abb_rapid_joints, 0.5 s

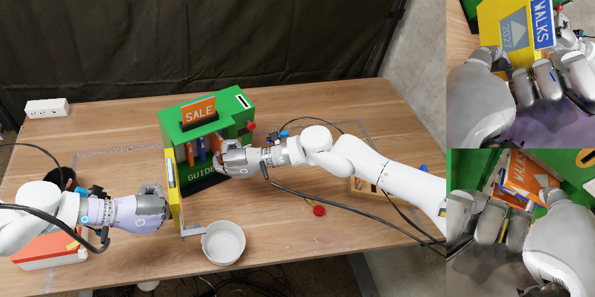R joints -7 -45 -67 -89 -134 9 -38, 625 -11 133, 91 32 -26, 32 -95 -5, 7, tips -57 -153 226, -56 -170 228, -30 -142 132, -9 -145 129, 10 -152 121. L joints -67 74 160 -109 109 12 45, 480 176 163, 83 -27 -48, -31 -95 0, 0, tips -47 170 207, -49 176 211, -24 157 120, -4 160 116, 15 165 107. Camera 35 94 876, 62 -11 -77, -18 -98 0
T_ROB_R: MoveAbsJ [-7.4,-45.2,-66.8,-89.1,-133.6,8.6,-37.7], vmax, fine, tool0;
T_ROB_R: g_MoveTo 7.5;
T_ROB_R: Set_thumb [-56.6,-152.7,225.6];
T_ROB_R: Set_index [-55.8,-169.6,227.9];
T_ROB_R: Set_middle [-30.1,-141.9,132.1];
T_ROB_R: Set_ring [-9.4,-144.7,128.6];
T_ROB_R: Set_little [9.5,-152.0,120.9];
T_ROB_L: MoveAbsJ [-66.7,73.5,160.1,-108.6,109.5,11.6,45.2], vmax, fine, tool0;
T_ROB_L: g_MoveTo 0.0;
T_ROB_L: Set_thumb [-46.5,169.7,207.4];
T_ROB_L: Set_index [-48.7,176.3,211.1];
T_ROB_L: Set_middle [-24.5,157.5,119.7];
T_ROB_L: Set_ring [-3.6,159.5,115.9];
T_ROB_L: Set_little [15.3,165.5,107.4];

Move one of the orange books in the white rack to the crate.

T_ROB_R: MoveAbsJ [-13.8,-53.3,-65.1,-98.8,-130.6,4.3,-33.2], vmax, fine, tool0;
T_ROB_R: g_MoveTo 0.0;
T_ROB_R: Set_index [-56.0,-170.1,228.1];
T_ROB_R: Set_ring [-9.4,-144.7,128.5];
T_ROB_L: MoveAbsJ [-66.6,73.6,160.5,-108.5,109.5,11.2,45.3], vmax, fine, tool0;
T_ROB_L: Set_thumb [-46.9,169.1,207.9];
T_ROB_L: Set_index [-48.6,176.1,211.0];
T_ROB_L: Set_ring [-3.6,159.5,116.0];
